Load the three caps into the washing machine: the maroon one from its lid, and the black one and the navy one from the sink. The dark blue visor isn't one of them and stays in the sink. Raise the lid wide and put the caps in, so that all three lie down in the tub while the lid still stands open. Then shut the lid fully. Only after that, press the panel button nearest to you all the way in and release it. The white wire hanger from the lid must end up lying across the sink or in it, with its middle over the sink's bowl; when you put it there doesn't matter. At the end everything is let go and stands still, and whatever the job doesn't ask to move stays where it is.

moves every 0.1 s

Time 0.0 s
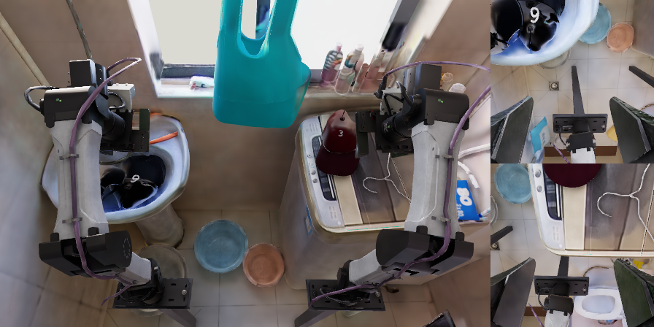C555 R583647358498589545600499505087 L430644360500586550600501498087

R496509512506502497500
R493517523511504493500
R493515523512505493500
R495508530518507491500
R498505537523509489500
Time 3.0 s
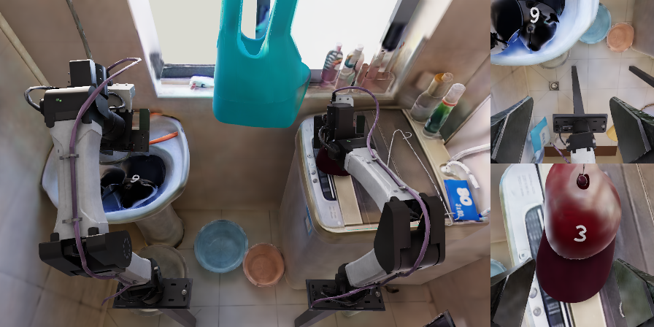C555 R575678396530555578595475481087 L430644360500586550600501498087

R504496505
R503496504
R502495503
R501495502
R500496501
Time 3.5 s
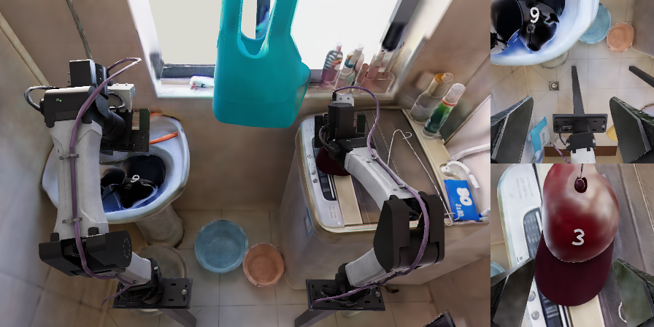C555 R576678397530554579595474481087 L430644360500586550600501498087

R500496501
R500497501
hold
hold
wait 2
R506506510499504500500
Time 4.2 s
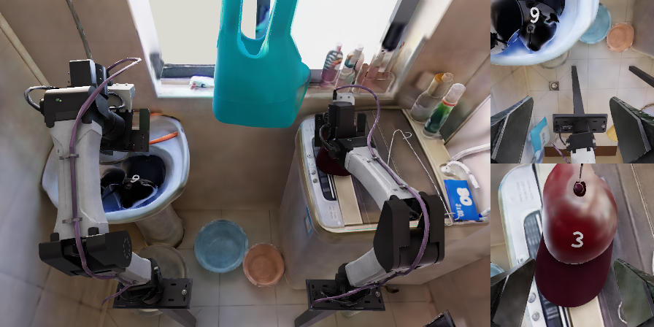C555 R576677398531553579595474480087 L430644360500586550600501498087

R511511519499508500500
R511511518499508500500
R512512515500507500500
R511508513502505501500
R510505516503504501500
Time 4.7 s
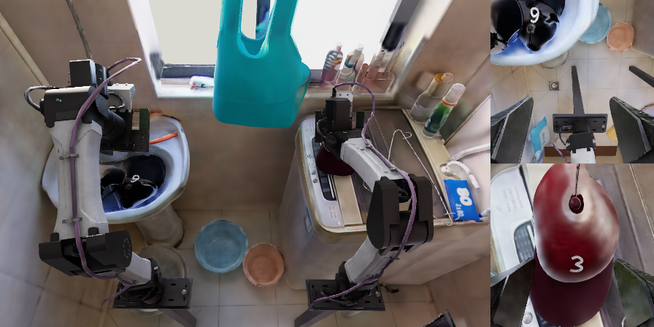C555 R580682405537554575593472475087 L430644360500586550600501498087

R507504512502503502500
R505504510502502502500
R504503509
R505504509
R504505509
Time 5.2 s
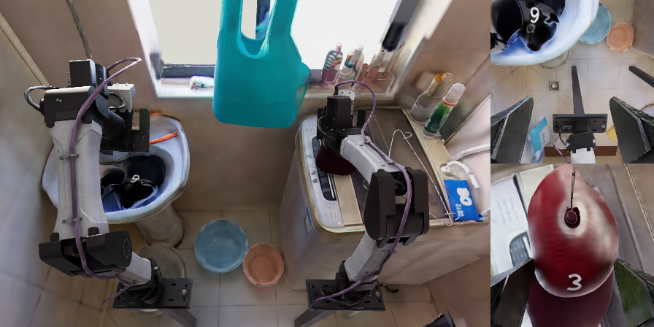C555 R582683409538553575592472473087 L430644360500586550600501498087

R504507508
R503508508
R503509507
R502509505
R501509502
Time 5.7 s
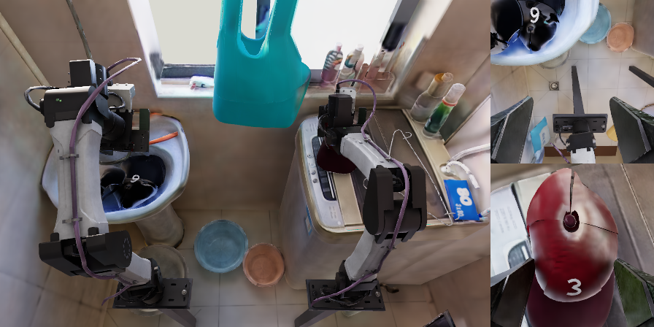C555 R583684411539552576592473471087 L430644360500586550600501498087

R500508501
R499508500
R499508500498499501460
R499508500498498501460
R499508500498499501460
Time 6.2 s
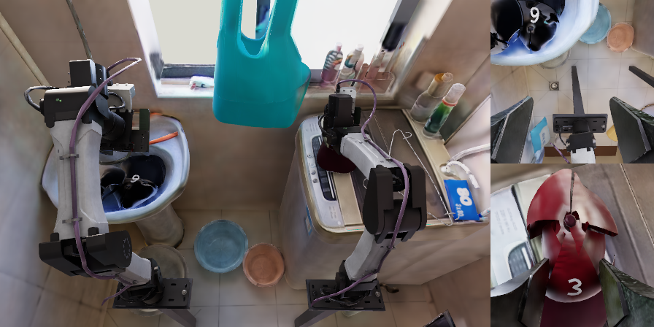C555 R583684412539552576592473471055 L430644360500586550600501498087

R499508499498499501460
R499508499498499501460
R499508499498499501460
R499507498
R499506498
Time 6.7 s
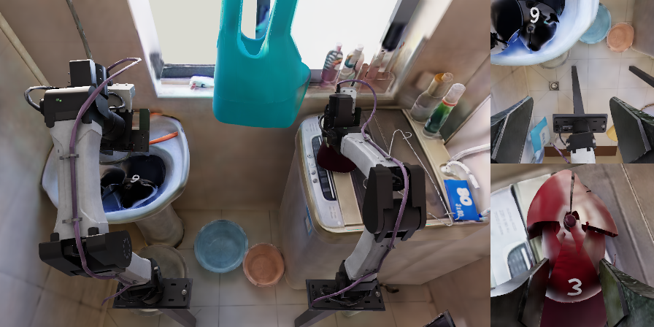C555 R583684412539552576592474471055 L430644360500586550600501498087

R499505498
R499505498
R499505498
R498504498
R498504498
R499504498
R499504498
R498504498
R499504498
R499504498
R499504498
R499503498
R499503498
R499503498
R499503498
R499502498
R499502498
R499502498
R499502498
R499502498
R499502498
R499501498
R499501498
R499501498
R500501498
R500501498
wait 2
R499485500
R498470500
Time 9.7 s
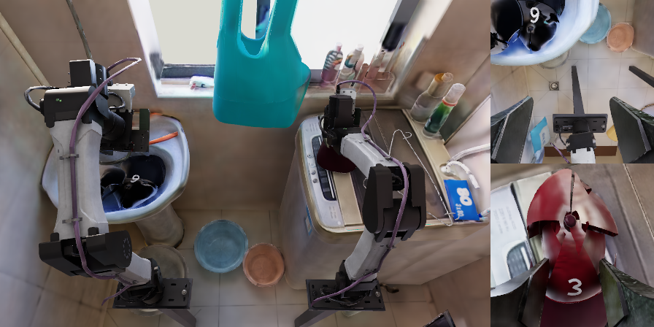C555 R583685412538553576592474472055 L430644360500586550600501498087

R498462500
R499449501
R499437502505502499490
R500434505508502498490
R495434505511498499490
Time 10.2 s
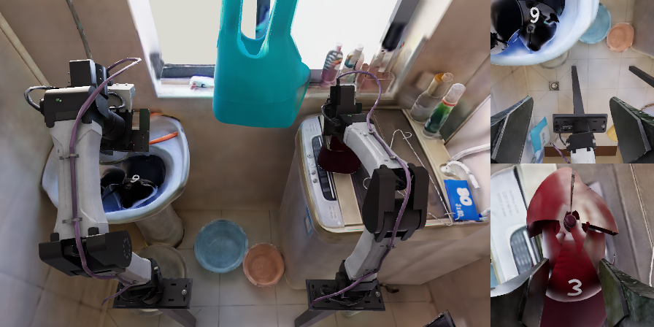C555 R582680408535562570593472478055 L430644360500586550600501498087

R491436503514493501490
R486439500516487502490 L508504503502507498500
R482437498518481504490 L516507506504514496500
R479442496519478504490 L523509509506520494500
R478447497519477504490 L527505510510524493500
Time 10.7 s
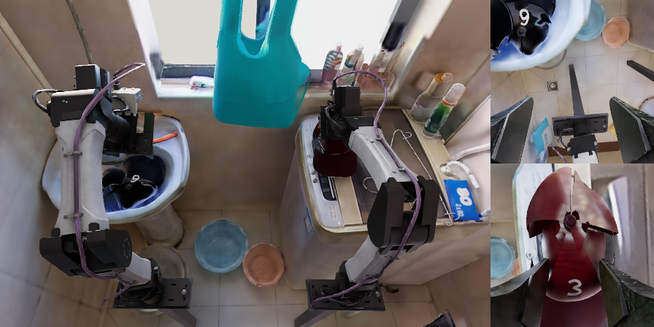C555 R574677401514567572598481498055 L432649361508587549599497489087

R478451499520476504490 L531501510513527492500
R479449502522476505490 L533500510514528492500
R479446505524476505490 L533499511514529492500
R478442508526475505490 L533500512514529491500
R477441508527475505490 L533500512514529491500
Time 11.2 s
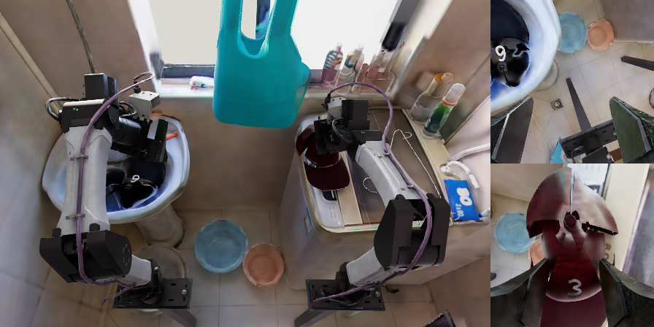C555 R565680392484569570596494527055 L441654365531580551591490460087

R477442508527474506490 L534501510513529491500
R476444507527474506490 L535500510514529491500
R476444507527474506490 L535501510513529491500
R475445506527474505490 L534503510512529491500
R475446505527474505490 L534504510512529490500
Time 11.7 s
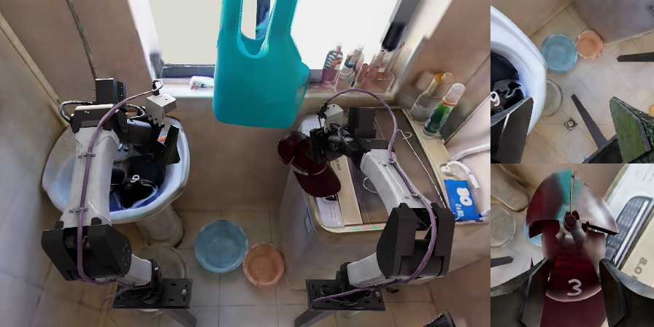C555 R555680385454563563584507555055 L450657368553570547574489433087

R476447504527474505490 L534507510511529490500
R476449503527474506490 L534508509510529490500
R477451503527473506490 L534507509510529490500
R477455502526473506490 L534507508510529489500
R477459501524473506490 L532505506510529489500
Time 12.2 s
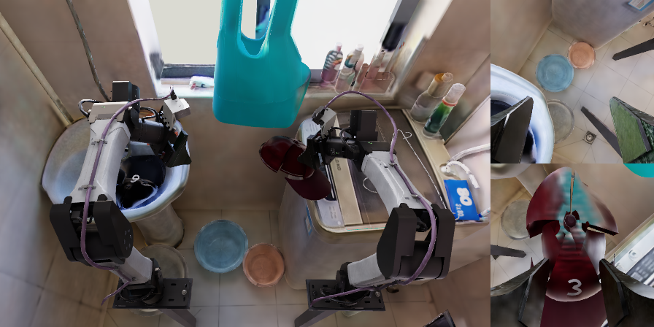C555 R547678380431552551564511576055 L459662372570562535551490415087

R477465500522473506490 L532503504511529489500
R474472498519473506490 L530500503511528489500
R471474498519473506490 L530496501511528488500
R465475499519476505490 L531496498508525489500
R459475500519479503490 L534498494505523491500
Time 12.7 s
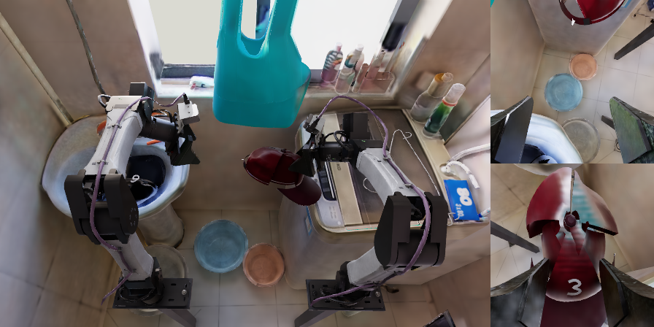C555 R537680374414542527536513593055 L467667378584553516519499402087

R457478501519482502490 L534500492502520492500
R465479505517487502490 L529498492501516493500
R472482509517490502490 L525497491499513494500
R477484513517492502490 L522497489498512495500
R478485514517492503490 L521496489498511495500
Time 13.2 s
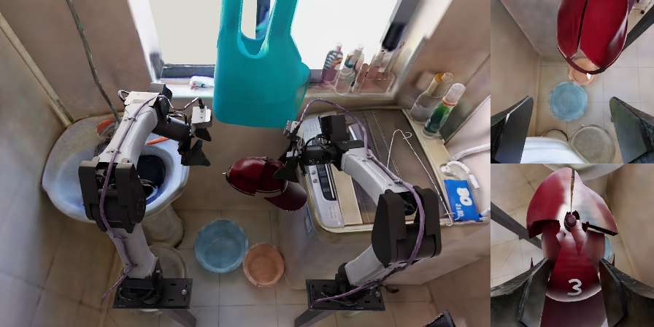C555 R526682369410541514521513597054 L475670378586550504503503400087

R480483515517493503490 L519496488497510495500
R483481516517494503490 L516496488496508495500
R485479517517495503490 L515495489496507495500
R486479517517495503490 L514495489495506496500
R486479517518495504490 L513495490495506496500
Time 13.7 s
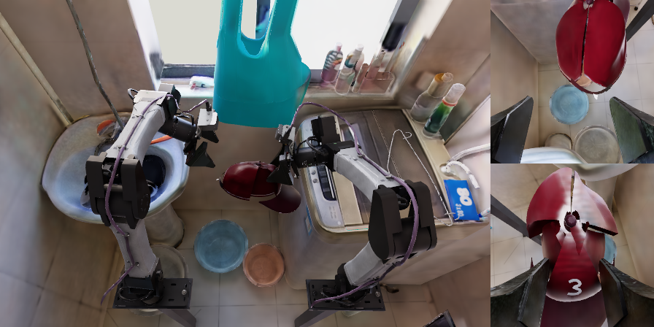C555 R521684367409541508515514598054 L480671378586550497494504400087

R486478517518495504490 L513495490495505496500
R486477517518495504490 L512495489495505496500
R488477517517496504490 L511495489495504496500
R491477518517497504490 L509494490495503496500
R493475519517498504490 L507493491495503496500
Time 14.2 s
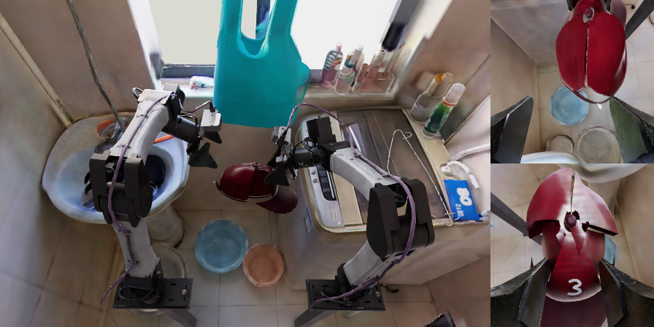C555 R518685367409541506512513598054 L482672377586550494491504400087

R493475519517498504490 L507493491495502496500
R494475518516498504490 L507494491495502496500
R494475518516498503490 L506494490495502496500
R494476517515498503490 L505495491495502497500
R495478516514499503490 L504496494496501498500
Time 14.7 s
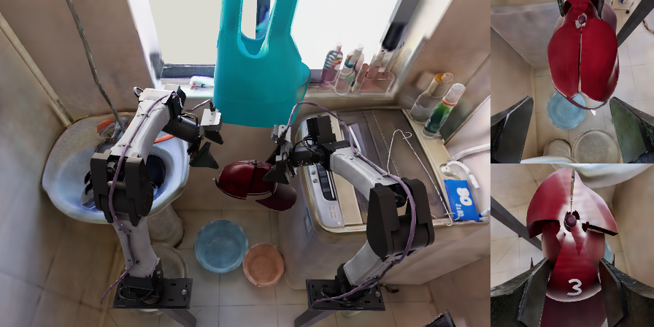C555 R517684369408539507511507599054 L483670376587548492490501401087

R496481513511499502490 L502498496
R498487508508500502490 L501499497
R499491504505500501490
R500495501
R500497499
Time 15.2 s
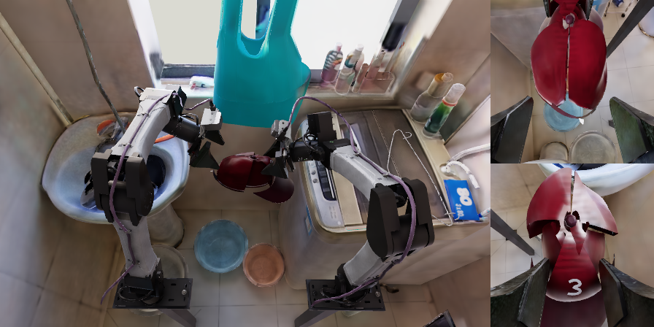C555 R516680372407536510510499600054 L483670375588547490489499401087

R501497498
R501498498
R501498498
hold
hold
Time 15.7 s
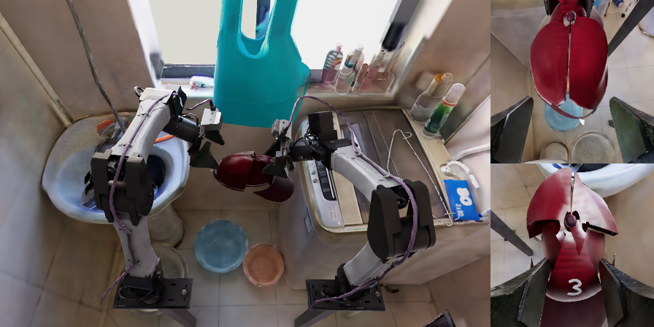C555 R516679372407536510510498599054 L483670375588547490489499401087

R500502499
R500503499
R500503499
R500503499
R500502499 L513500499
R501502499 L527500496501500500500
R500502499 L538501495
R501502499 L538499496
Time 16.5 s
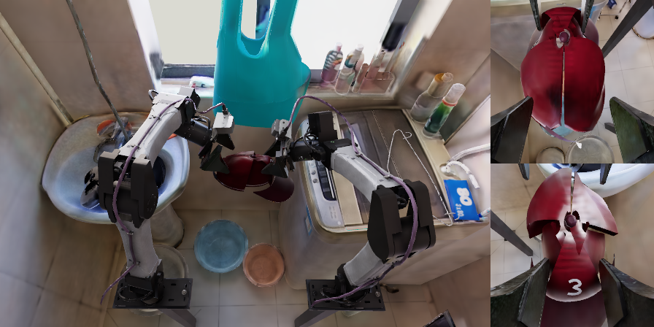C555 R516679372407536510510498599054 L493672372587546486486496401087

R501502499 L524493503505497499500
R501502499 L514497507506496499500
R501502499 L510503507505496499500
R501502499 L508509506504496500500
R500502499 L509509505505497500500
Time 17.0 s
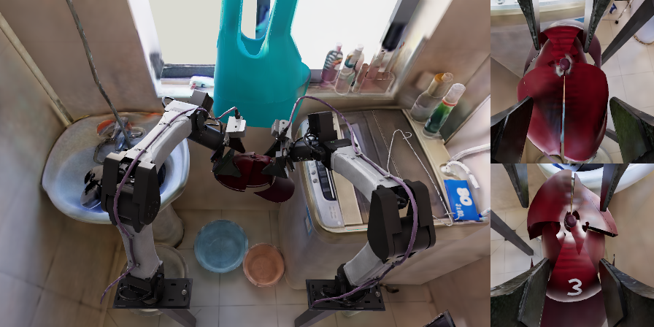C555 R517680372407537510510499599054 L500675372588545487487495401087

L507507505506498500500
L504504505505498500500
R499498501 L503504505505498501500
R499498501 L503506504504498501500
R499498501 L503507504504498501500
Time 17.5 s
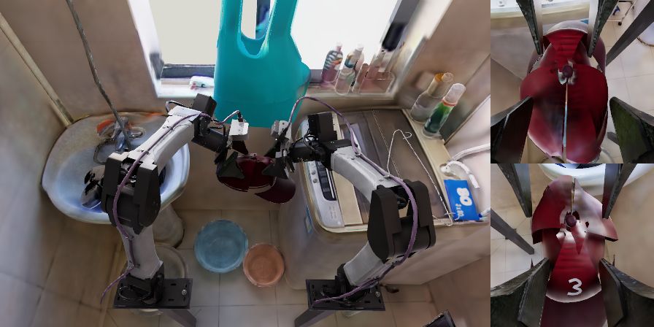C555 R517680372408537510511499599054 L502677372589544488488497401087

R499497501 L503508503504498502500
R499497501 L503509502503498502500
R499497501 L502508502503498502500
R499497501 L500506502502498502500
R499497501 L498504502502498503500
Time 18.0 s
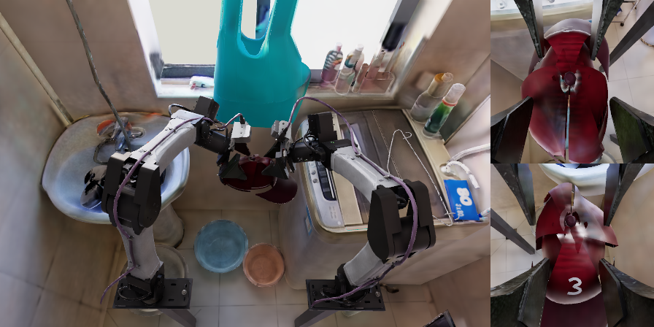C555 R517680372408537510511500599054 L503679373589544488488499401087

R499497501 L498504502502498503500
R499497501 L498504502502498503500
R499497501 L498503502502498503460
R499498501 L498503501502498502460
R499498501 L498502501501499502460
